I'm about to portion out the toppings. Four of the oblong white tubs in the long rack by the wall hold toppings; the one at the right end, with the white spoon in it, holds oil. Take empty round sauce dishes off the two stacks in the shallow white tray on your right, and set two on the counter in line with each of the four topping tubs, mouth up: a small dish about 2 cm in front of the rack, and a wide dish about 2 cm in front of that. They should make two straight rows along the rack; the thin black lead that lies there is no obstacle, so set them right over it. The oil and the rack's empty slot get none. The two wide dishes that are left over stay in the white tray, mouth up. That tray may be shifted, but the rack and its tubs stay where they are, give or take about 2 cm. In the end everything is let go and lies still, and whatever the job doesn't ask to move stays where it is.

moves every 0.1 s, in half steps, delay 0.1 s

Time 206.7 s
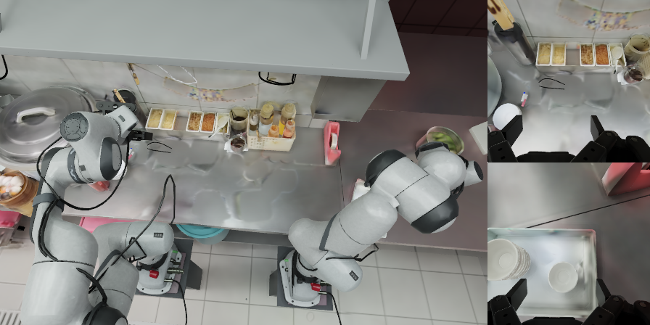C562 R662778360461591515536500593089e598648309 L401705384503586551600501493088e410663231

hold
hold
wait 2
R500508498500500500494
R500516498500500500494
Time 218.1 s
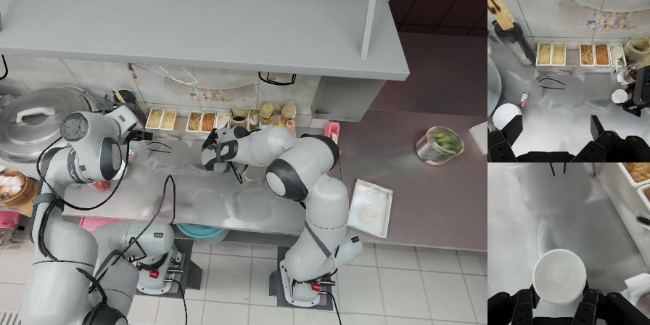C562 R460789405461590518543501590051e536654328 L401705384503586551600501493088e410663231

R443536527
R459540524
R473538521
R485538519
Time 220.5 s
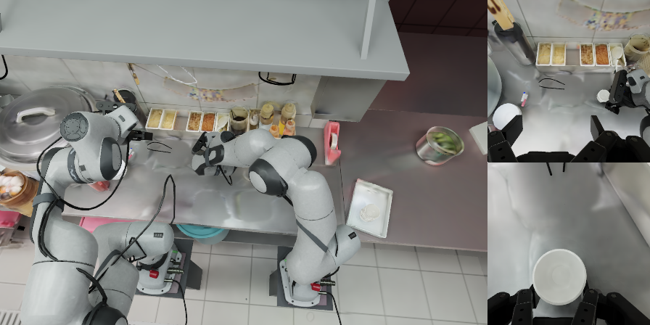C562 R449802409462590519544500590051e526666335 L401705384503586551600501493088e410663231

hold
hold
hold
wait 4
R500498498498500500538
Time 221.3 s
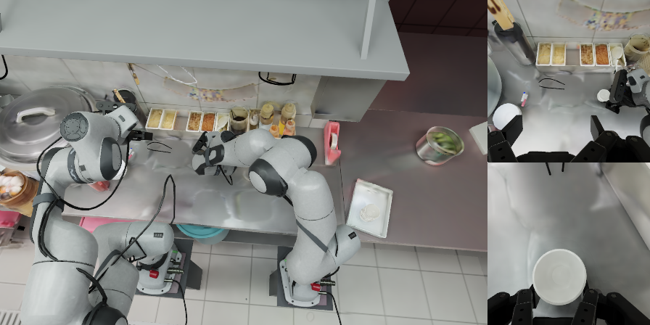C562 R450802410462591519544500590051e526666335 L401705384503586551600501493088e410663231

R500498498498500500538
R504488496498500500538
R506480494498500500530
R515460487498500500521 L502502500
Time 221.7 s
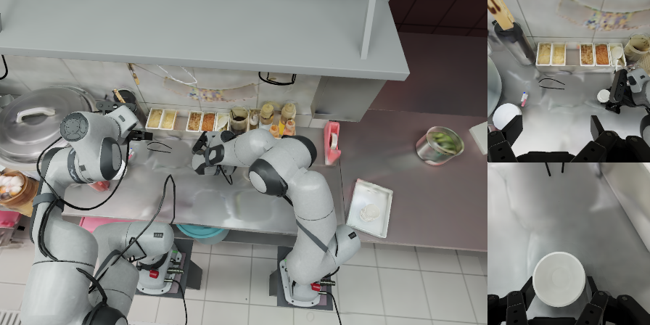C562 R449801410462590519544499590071e526665335 L401705384503586551600501493088e410663231

R525442483498500498513 L502504502
R539426474 L510520506498504500500
R547414466 L519534511498508500500
R564420461 L533558519496514502500
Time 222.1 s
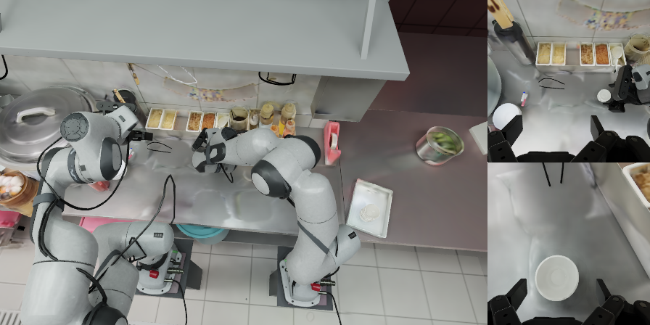C562 R450794411461590520543498590088e528661332 L401705384503586550600501493088e409663232

R578428456494502498500 L543572526496520502500
R596454456494504498500 L549584530494522502500
R608474459494504498500 L551588532494524502500
R610488459494504500500 L552588534494524502500
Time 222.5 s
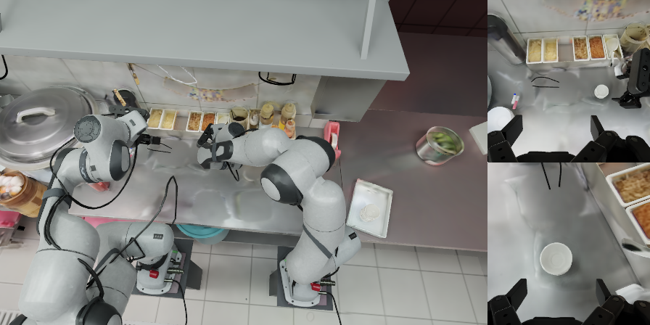C562 R459784409462590521544498590088e534653325 L406715386506588548599502485088e407660235

R610492459494504500500 L552588534494524500500
R606492461 L552588534492522500500
R602490463 L551588532492522500500
R600490463498502500500 L552588534492522500500
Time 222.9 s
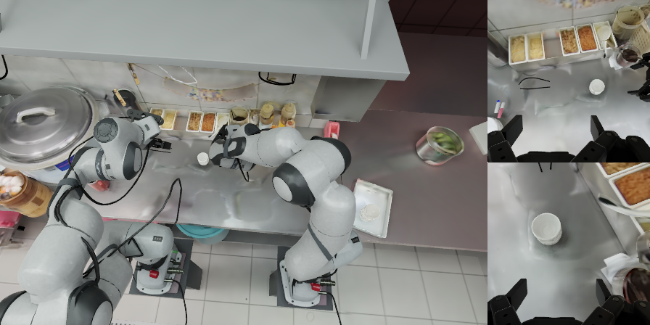C562 R475783406463590520547499588088e542648322 L413728390508589544597504475088e403653243

R600490461 L552588534492524498500
R598490462498504500500 L552588534492524498500
R598488462 L550590534492522498500
R598488464 L550592534492522500500
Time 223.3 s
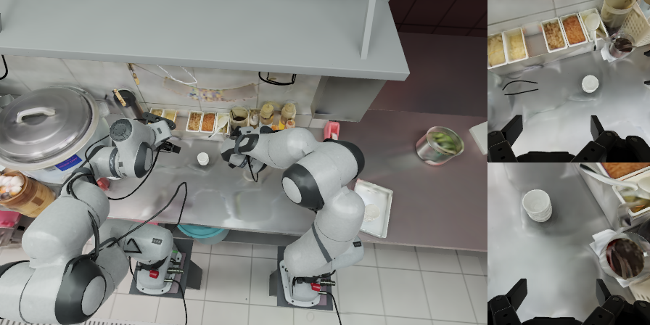C562 R490783404463591522549499587088e547645318 L420740394512591540593503464088e400645256

R596488464498502502500 L549590532494522500500
R597488466498504502500 L550590534492522500500
R597488466 L548590536492522500500
R595488466 L546588538492522502500
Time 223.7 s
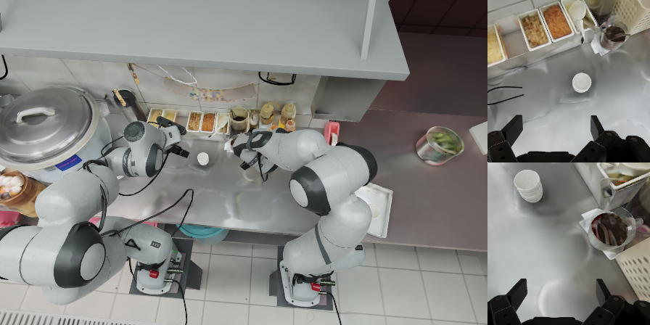C562 R504783402464591522551499586088e551642314 L428753397516592535589502454088e400638272

R593488466498502502500 L546588542492522502500
R591488468498504502500 L546588544494522502500
R589488470 L544588544494520504500
R571490473 L542590544494520504500
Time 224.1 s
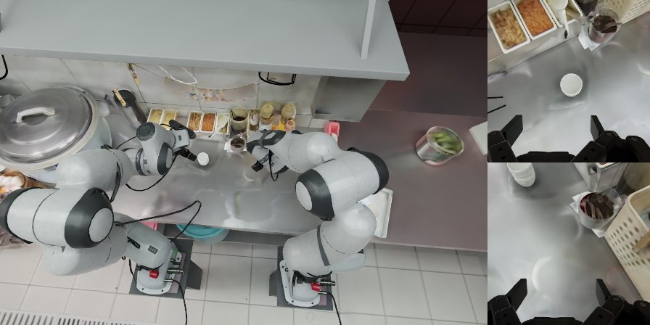C562 R518782400464591523552499585088e554640310 L435765400519593530583500445088e402635290

R553490476 L538584542494520506500
R531492479 L528566539496516506500
R515494481 L522556537498514506500
R509494484 L518546533500512506500
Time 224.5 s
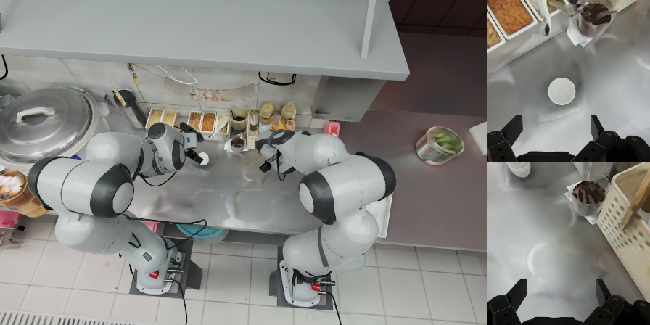C562 R525781398465591523552499585088e556639307 L441776403521595524578499437088e410636306

R507496486 L515540529500510504500
R505496486 L513536525500510504500
R505496486 L511530524500508504500
R505496488 L511526520500506502500
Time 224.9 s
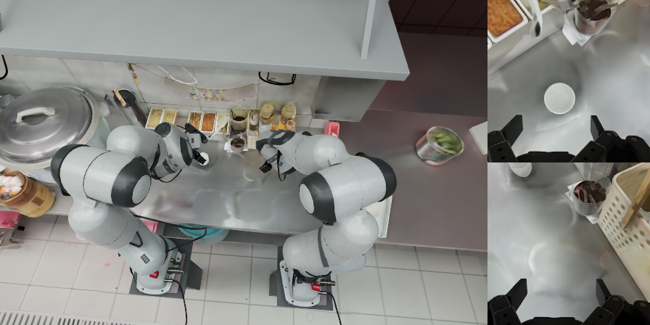C562 R525781398464591522552500585088e556639306 L443782406521595523575499434088e417638313

R506496492 L515522515500506502500
R502496496 L517520513498506500500
L517520511498506500500
L514516509
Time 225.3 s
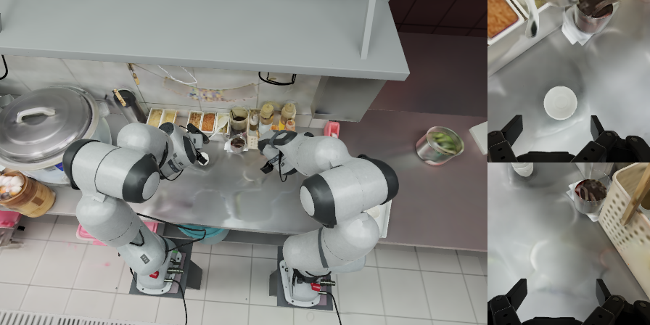C562 R526780396464590522552500585088e556638304 L444785408520595522574500432088e422639317

R496502500 L512514507
L512510505
L510506504
L508504504
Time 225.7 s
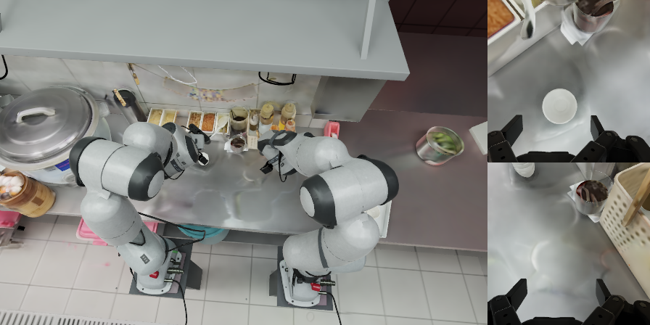C562 R526780396463590522552500585088e556638304 L445786408520596522573501432088e424640319

R502502502 L508502504
L508502502
L508502502
L506502502
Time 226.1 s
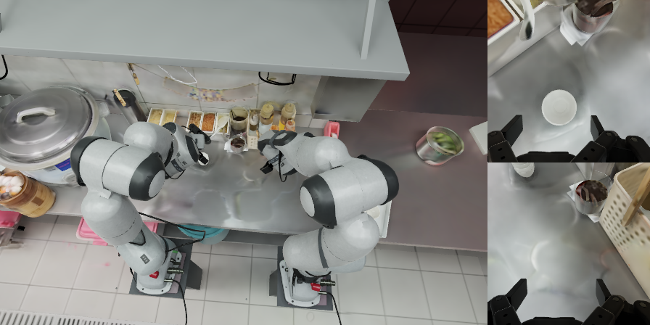C562 R526780396463590522552500585088e556638304 L446786408520596522573500431088e424640319

hold
hold
hold
hold
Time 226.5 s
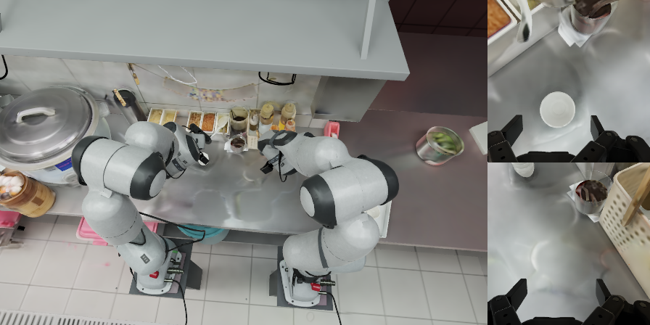C562 R526780396463590522552500585088e556638304 L446787409521596521572500431088e424640320

hold
hold
hold
R508502502 L500508500500502500490
R518502499 L500516502500502500490
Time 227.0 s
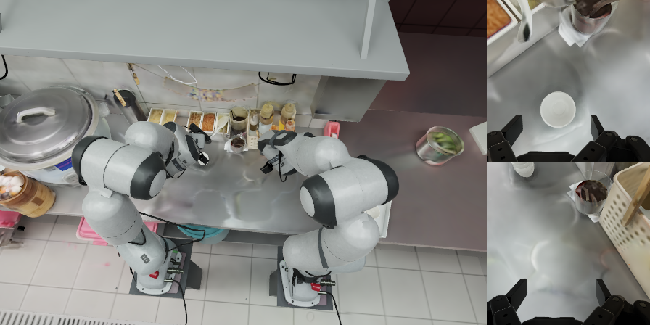C562 R526780396464590522552500585088e556638304 L446787409521595521572500431087e425641320

R548500496 L500536502500500500492
R574500493 L500554504
R582498490 L500558506
R589492486500504500500 L496558508
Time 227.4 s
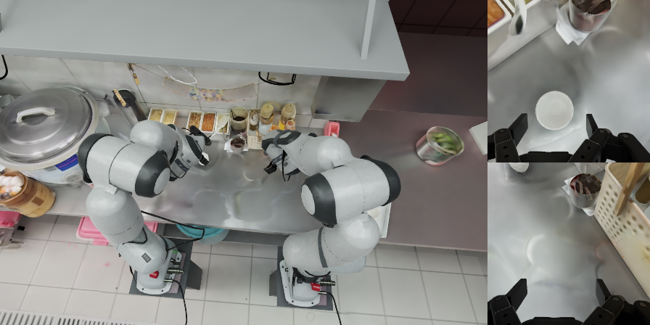C562 R532781396464591523554500584088e557638304 L447791408523595521572498431078e427642323

R591488482500508500500 L495552512502500506500
R591484480500510500500 L491546512502500506500
R593482478500512500500 L491536512502500506500
R595482478500514500500 L489528513502500506500
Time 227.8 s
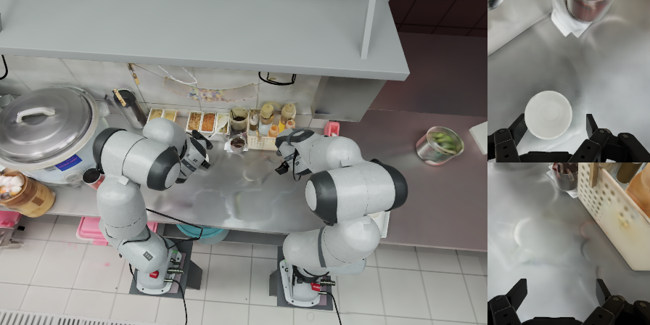C562 R546782396466591525559500581088e560638303 L448799408523595519572497430078e431646329

R593482478500516500500 L489520513504500506500
R593484476500516500500 L488510511504500506500
R593484476500516500500 L488504509504498506500
R591484478500516502500 L488500507504498506500
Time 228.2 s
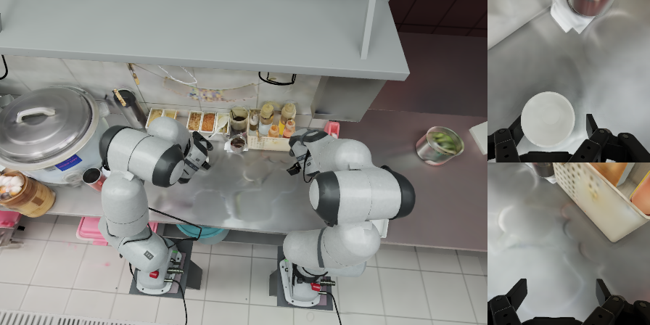C562 R561781394469591529568500573088e562637301 L448802408523595519571497430078e433648332

R593484478500518502500 L488498507504498506500
R593484478500518502500 L488498505504500506500
R591484478500516500500 L490500502
R591484478500516500500 L494500500500500502460
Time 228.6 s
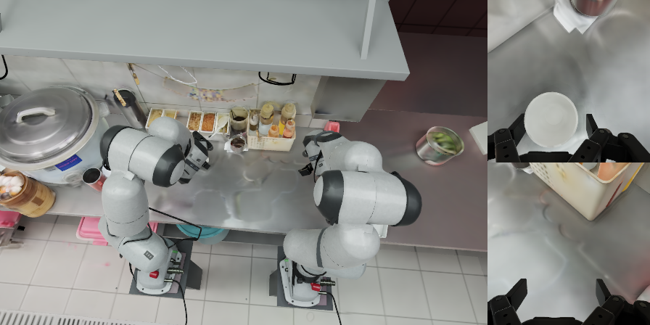C562 R576780392473591532576500565088e564637299 L447802409521595521572499430078e433648332

R591486480500518500500 L496500500500500502460
R589486480500518502500 L498500500500500500460
R589486482500518502500 L500490500500500500460
R589484486500518502500 L500482500500500500460
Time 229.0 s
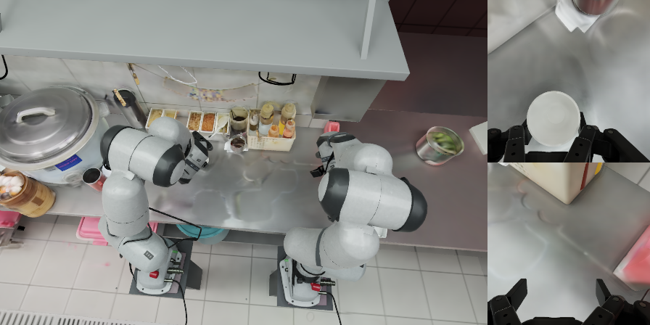C562 R590780389477591535583499556088e567636298 L446802409521596521572500430054e433648332

R590484490500518502500 L503474518500500500460
R592484492500520502500 L504466536498500500460
R589488486500520504500 L505466560500498498460
R589490478498522504500 L509472572
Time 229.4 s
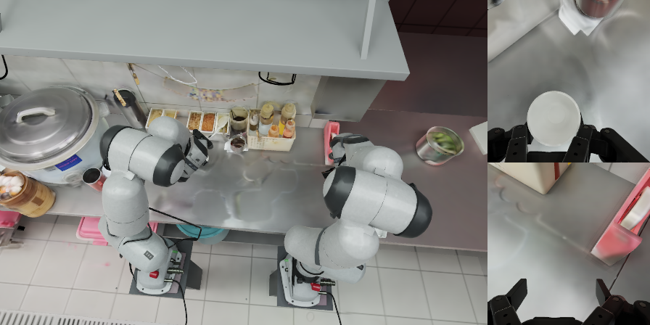C562 R604778387482591538588498547088e569636297 L446800413519596522571501430051e433649332

R578494458498522504500 L513482571
R570498443498522504500 L513494569
R559498433498522504500 L511502566
R551496424498522504500 L509512556
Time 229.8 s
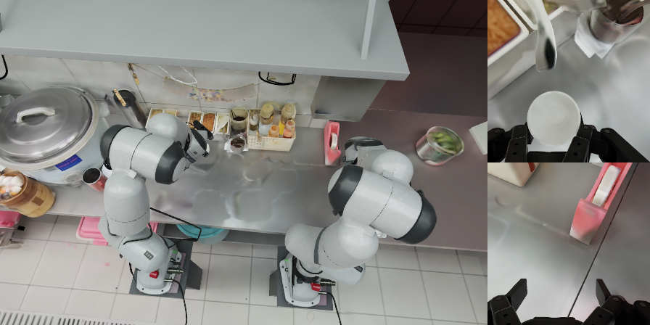C562 R617778381486591540593499536088e571636296 L447797423521595523572502430051e433650334

R544492416498522502500 L506516548
R542488414500520502500 L504520540494498500490
R540486412500520500500 L503518528
R542484410502520500500 L503516518
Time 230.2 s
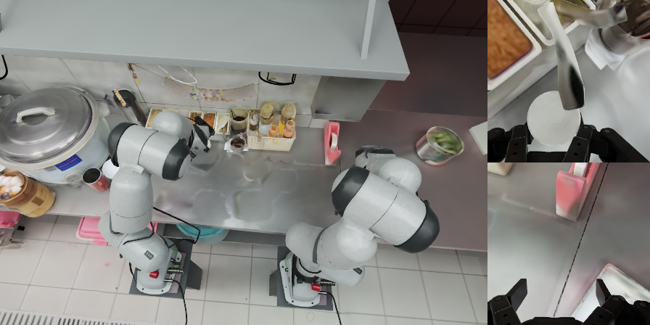C562 R625779370489591540597500525088e572636293 L448799430520595523572502430051e435653338

R542484412502520500500 L502514508
R542486410502520498500 L502508504
R544486410502520498500 L504502502
R542488412500518498500 L504498502
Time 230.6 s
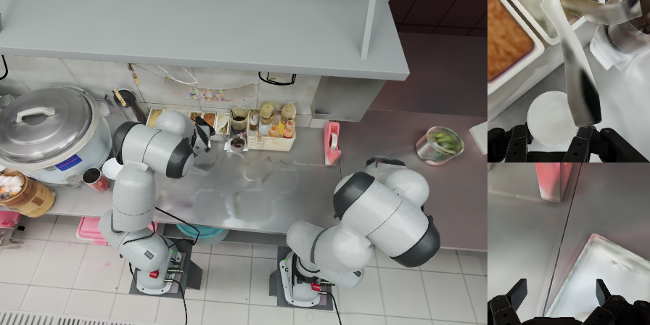C562 R633779357494591542599501512088e570635287 L448802431519596523572502431051e437655341

R540488418500516498500 L506496502
R535488426500514498500 L506496500
R529488439502514498500 L504496500
R522490449502510498500
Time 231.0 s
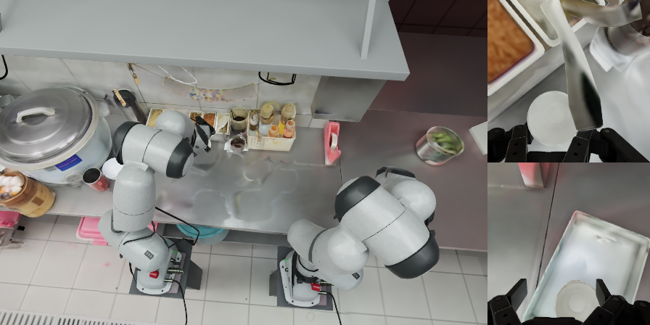C562 R640779345499591542600501502088e570635284 L448802431520596522572501431051e437655341

R516490459502508498500
R512490465 L498496500500502500519
R511490471500502498500 L498496500500502500519
R509490474500502498500 L498494500500500500519
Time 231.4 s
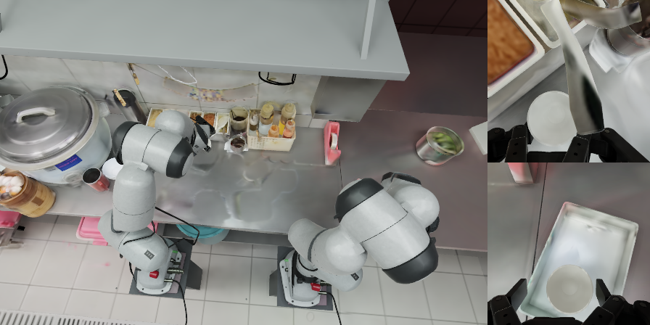C562 R643779340501591542600501496088e569635282 L448802432520596521572500431054e436655341

R509490476 L500494498500500500513
R505492480 L500490498
R503492482500502500500 L502486498
R501490486 L502486498
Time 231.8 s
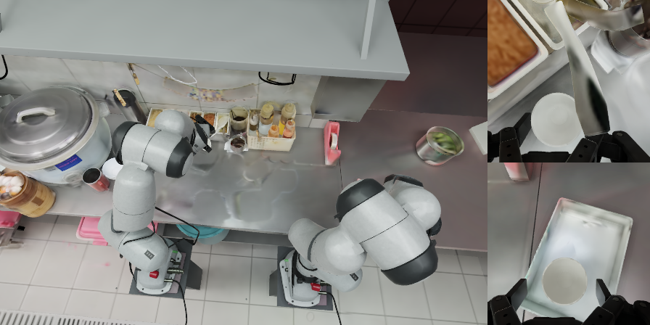C562 R644779337502591542600500495088e569635282 L448801432520596521572500431070e436655341

R500490490 L504486496
R498490492 L504488494
R496490494 L506490492
R496490494 L506492490
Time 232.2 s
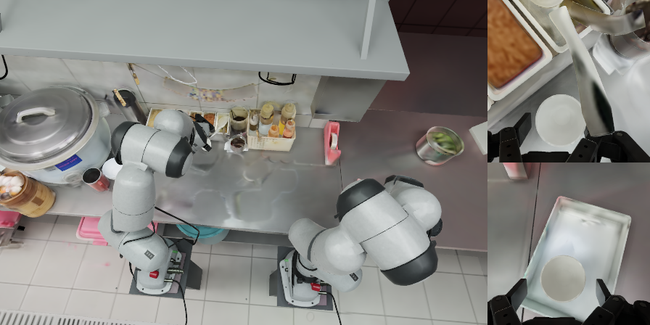C562 R645779337502591542600500494088e569635281 L448800433520596521572500431070e436655341

R496490494 L506492490
R496492496 L504494490
R496492498 L502496490
R496496502 L498498490
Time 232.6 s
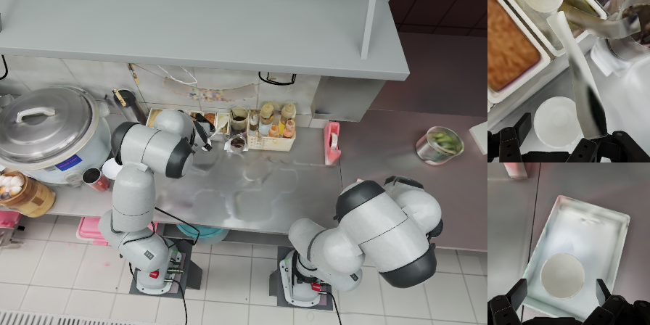C562 R645778336503591541600500495088e568635280 L449799433520596521572500431070e436655340

R496498504 L498498492
R498500504 L498498494
hold
hold
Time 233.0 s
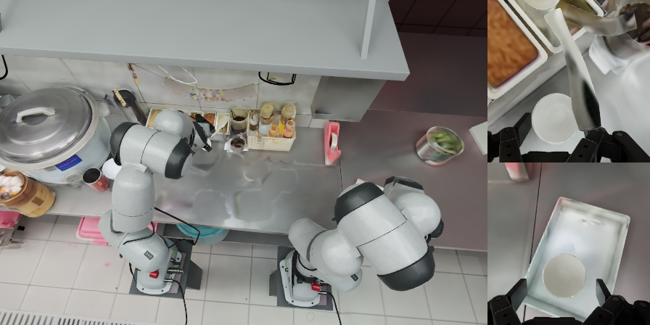C562 R644777336502591542600500494088e567635279 L448799432520596521572500431070e436654339

hold
hold
hold
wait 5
R504512500 L498502502500500500460
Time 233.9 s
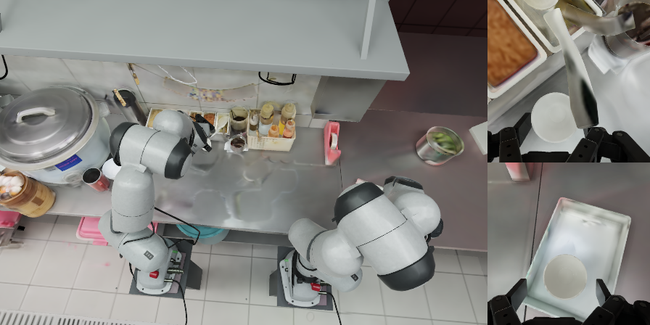C562 R644777336502591542600500494088e568635279 L448799432520596521572500431070e436654339

R504520500 L498502502500500500460
R506540502 L500500502500500500460
R508556502 L500500502500500500460
R512566499 L500498502500500500460
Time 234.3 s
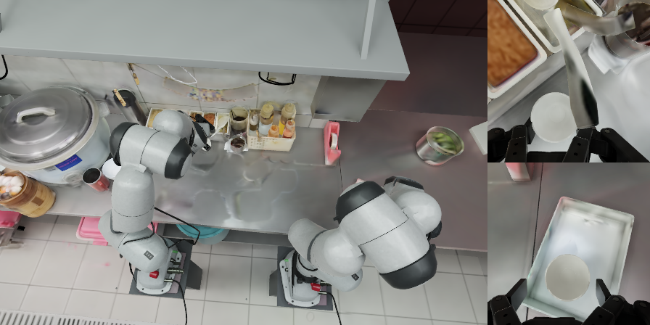C562 R643779337501590543600502493088e569635281 L448799432520596521572500431051e436654339

R516572495498496494500 L500496502500500500460
R518568495496496494500 L500478502500500500460
R520564493496496494500 L500462502
R520552495496496494500 L490442502
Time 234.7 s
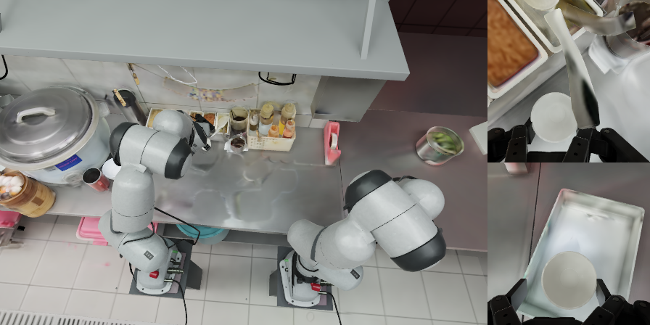C562 R642788337501590544600503493088e577636288 L448798432520596521572500431051e436653339

R518544495496498494500 L484428499
R516530497498498494500 L456446496
R514520497498498494500 L434468495
R512514497498498494500 L424490493
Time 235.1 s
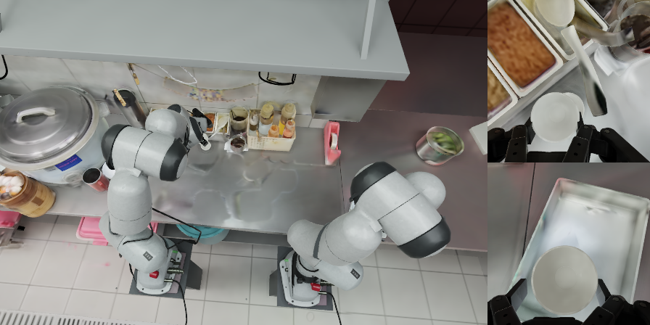C562 R643793336501590543600502493088e582638294 L444791434519596522572501431051e433650336

R510510498 L428510495
R510508498 L436520499
R508508498 L458532502500504496490
R508506498 L478540503502504496490
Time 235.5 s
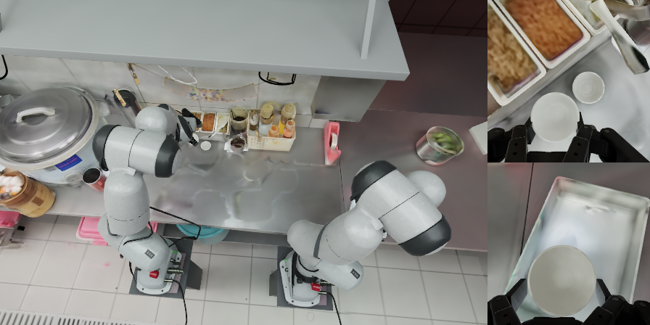C562 R644793336501590543600502493088e582638295 L432792433518596521573501432051e429650336

R504506498 L496538506
R502504500 L504540508
L507538514
L505530520
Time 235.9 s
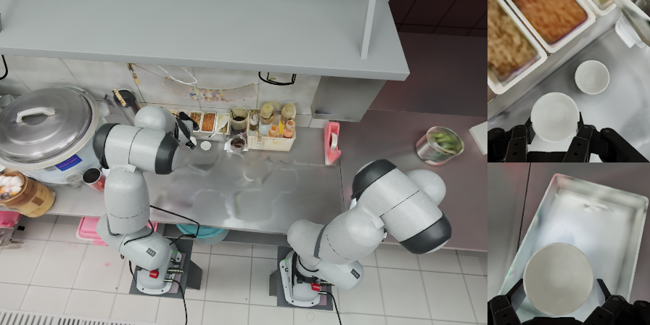C562 R645794336503591542600500494088e583639296 L430796431520596519572499431051e428651339

L501528522
L501528524
L501522524
L501518524
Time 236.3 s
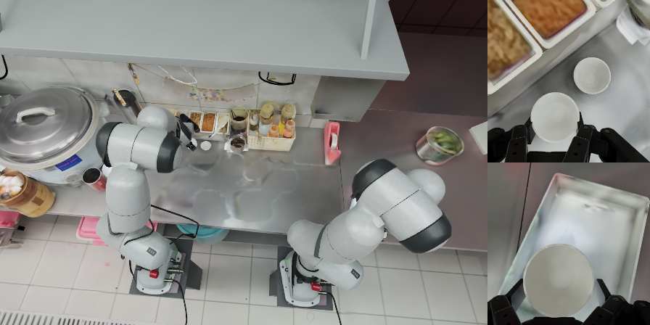C562 R645795336503591542600500495088e583639296 L430799431520596519572499431051e429652341

L501514522
L501512522
L501510522
L501510522
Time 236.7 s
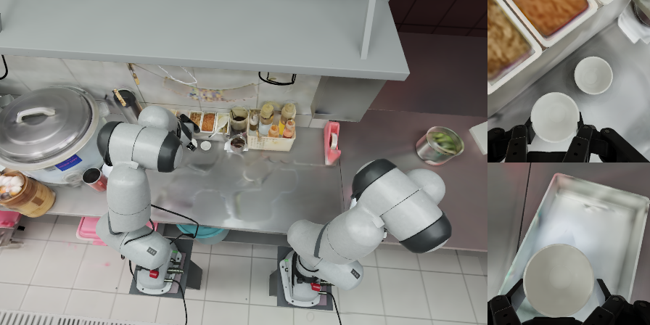C562 R645795336503591542600500495088e583639296 L430800431520596519572499431051e429653342

L501510518
L501508512502500500519
L500504506500500500519
L500496500500500500519
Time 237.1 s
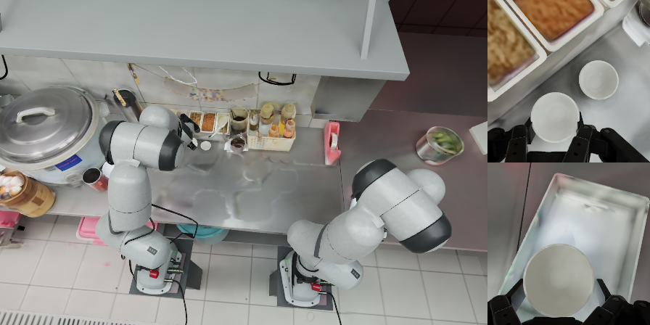C562 R645795336503591542600500495088e583639296 L430801434520596521572500431054e429654343

L500488496500500500513
L498486492
L498484490
L498484490
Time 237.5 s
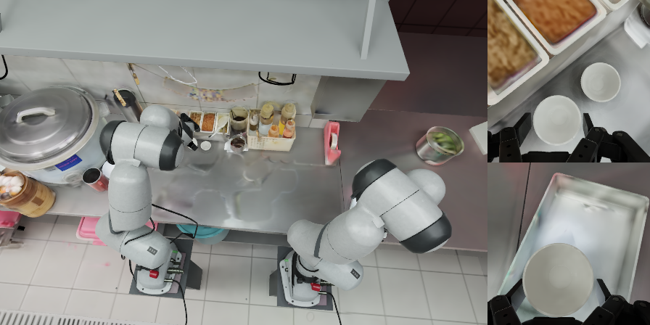C562 R645795336503591542600500494088e583639296 L430801435520596521572500431070e429655343

L497484488
L497486488
L497486488
L497486488
L497486488
L497486488
L499490486
L501494484
L503498486
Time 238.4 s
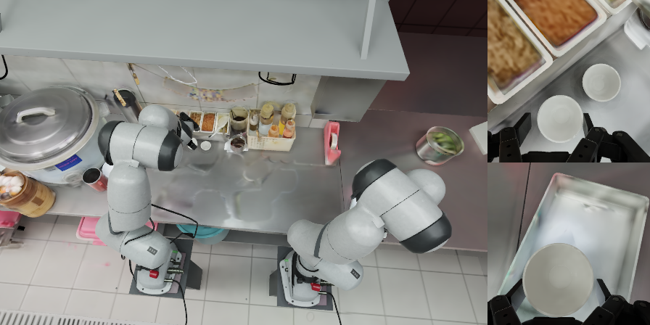C562 R645795336503591542600500494088e583639296 L429799435520595522572501430070e428654343

L504500490
L504500494
hold
hold
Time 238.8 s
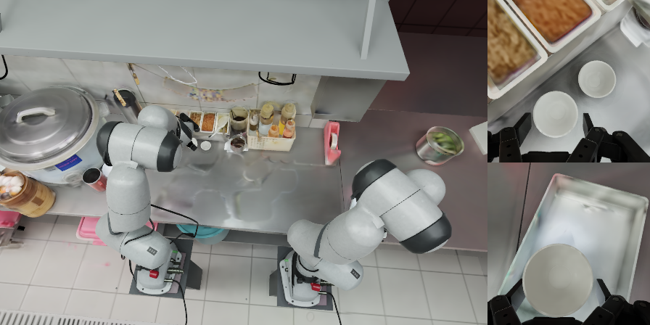C562 R645794336503591542600500494088e583639296 L430799433520596521572500431070e428653342

hold
hold
hold
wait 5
R500498500500500502460 L500500504500500500460
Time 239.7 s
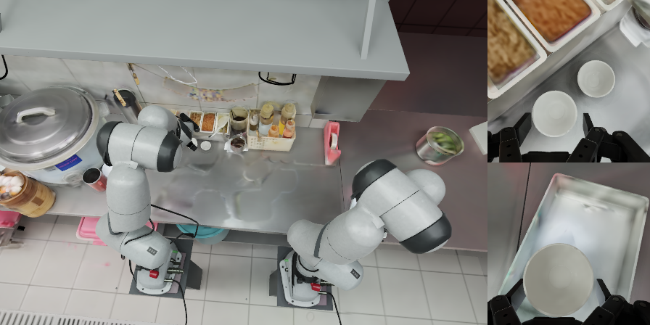C562 R645794336503591542600500494088e583639296 L430799433520596521572500431070e428653342

R500498500500500502460 L500500504500500500460
R500498500500498500460 L500500504500500500460
R498500500500498500460 L500500504500500500460
R498498500500498500460 L500498502500500500460
